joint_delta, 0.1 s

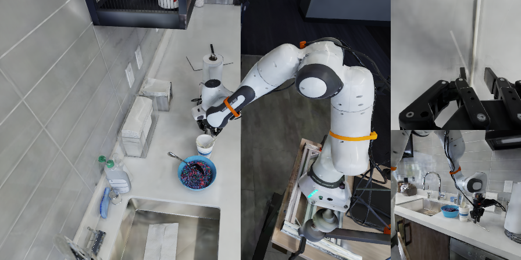R joints 7 21 -9 -127 8 149 -96, 550 -21 198, 0 0 -100, -100 4 0, 33. Camera 245 708 1157, 31 -58 -76, -88 -47 0

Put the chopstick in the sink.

R498516502510503506497499
